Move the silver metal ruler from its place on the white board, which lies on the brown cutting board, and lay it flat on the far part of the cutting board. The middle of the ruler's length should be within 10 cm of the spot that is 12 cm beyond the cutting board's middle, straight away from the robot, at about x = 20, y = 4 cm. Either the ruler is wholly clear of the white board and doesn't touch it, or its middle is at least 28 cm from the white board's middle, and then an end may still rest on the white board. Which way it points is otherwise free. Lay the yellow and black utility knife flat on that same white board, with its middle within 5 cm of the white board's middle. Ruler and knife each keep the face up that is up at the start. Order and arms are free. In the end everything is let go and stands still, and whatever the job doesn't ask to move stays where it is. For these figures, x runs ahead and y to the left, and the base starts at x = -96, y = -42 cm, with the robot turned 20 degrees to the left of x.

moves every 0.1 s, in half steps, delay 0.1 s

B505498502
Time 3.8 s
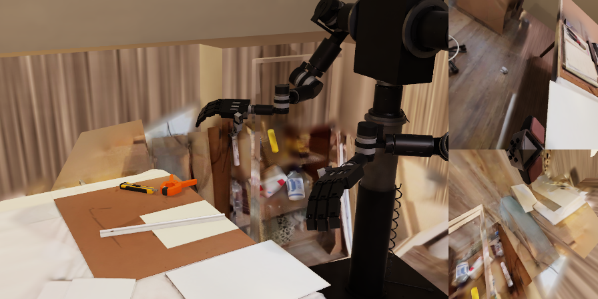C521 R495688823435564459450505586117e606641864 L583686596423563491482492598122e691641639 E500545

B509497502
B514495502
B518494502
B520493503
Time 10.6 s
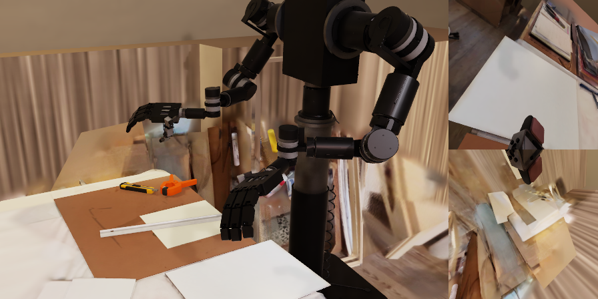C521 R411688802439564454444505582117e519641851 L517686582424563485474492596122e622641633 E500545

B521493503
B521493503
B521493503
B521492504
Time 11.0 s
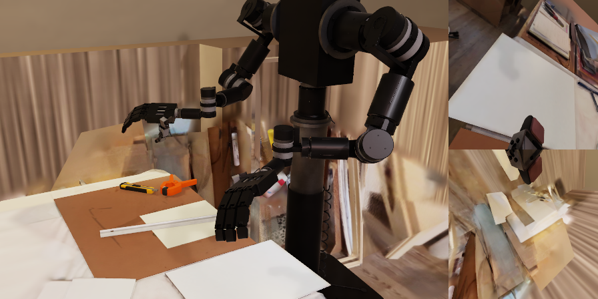C521 R406688801439564454443505582117e514641850 L513686581424563485474492596122e617641633 E500545

B521492504
B522492504
B522492503
B522492503
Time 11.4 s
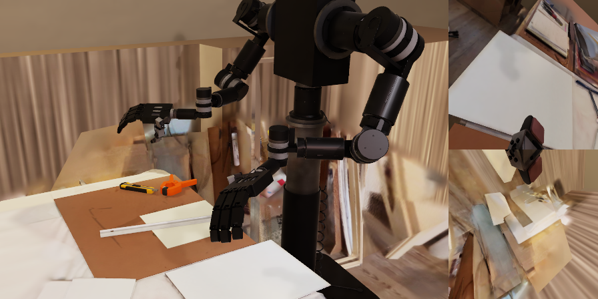C521 R402688799439564454443505582117e510641849 L509686580424563484473492596122e614641632 E500545

B521492503
B521492503
B516494503
B511495502
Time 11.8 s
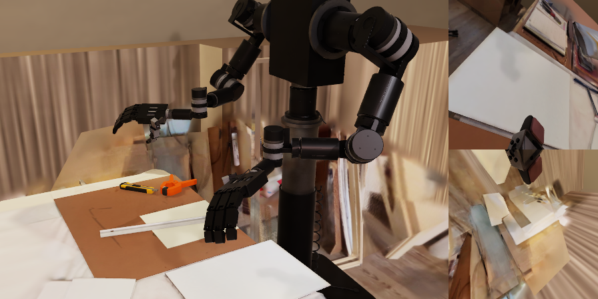C521 R396688797439564453442505582117e504641848 L505686579424563484473492596122e609641632 E500545

B507497501
hold
hold
hold
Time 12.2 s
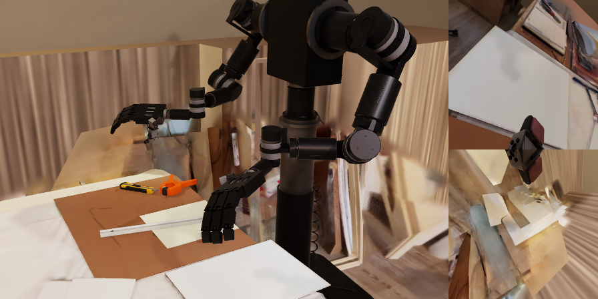C521 R395688797439564453442505582117e502641848 L504686578424563484473492596122e608641632 E500545

hold
L499500520498500499460
L500502540497500501460
L497508579496498500481
L496512607494498499480
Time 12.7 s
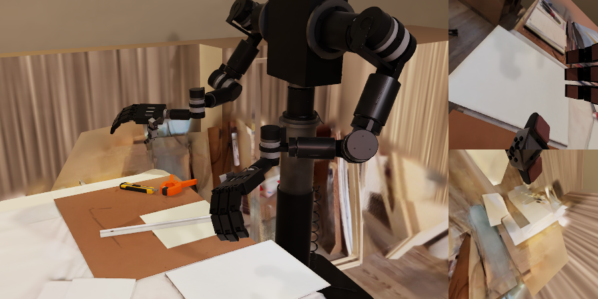C521 R395688797439564453442505581117e502641847 L504687587424562481472494596059e606641638 E500545

L492512621494500499500
L493512622494500499500
L493514623493500501500
L493516622493498501500
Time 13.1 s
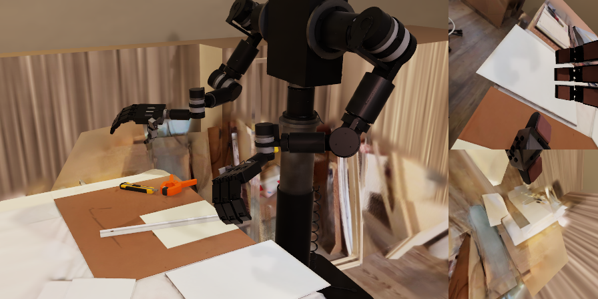C521 R395688797439564453442505581117e502641847 L503690613424561477471499596062e599640655 E500545

L493516622494498499500
L493518623494500499500
L493524619491500500500
L492526615491500500500
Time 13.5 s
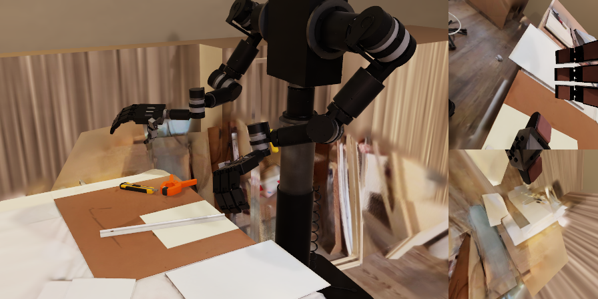C521 R395688797439564453442505581117e502642848 L502695635424560474469503595062e591636672 E500545

L494520589499506497514
R500506500 L493522541500502500514
L495512511495494502500e480548481
R500494500 L496520527497502501500e487550485
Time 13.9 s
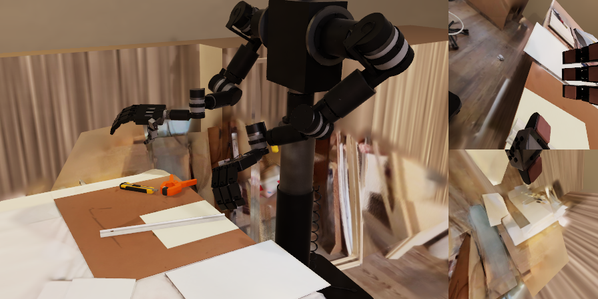C521 R395689797439564453442505581117e502649849 L502698650425560472469506595076e583638679 E500545

R500488500 L493516528497502501500
R500484500 L498512513497494501500
R500482500 L495518506
R500482500 L497528510497498501500
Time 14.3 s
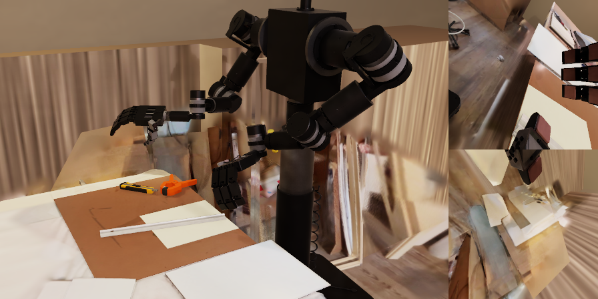C521 R395690797439564453442505582117e502659849 L500701653425559471469507595075e580647677 E500545

R499482502 L499520506
R501480503 L498508504
R502478501e499496502 Le506498505
R500480500e500490500 Le506492505
